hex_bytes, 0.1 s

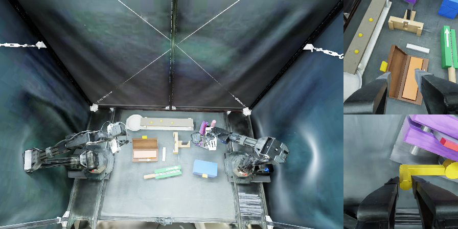R 273 1169 360, 2 100 -1, -4 1 100, 14. L -220 938 316, 72 65 25, 32 1 -95, 30. Camera 1239, 1 90 44, 100 -2 0

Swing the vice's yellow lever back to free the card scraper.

7C080180180D7FF710FFF80080080080080080086A
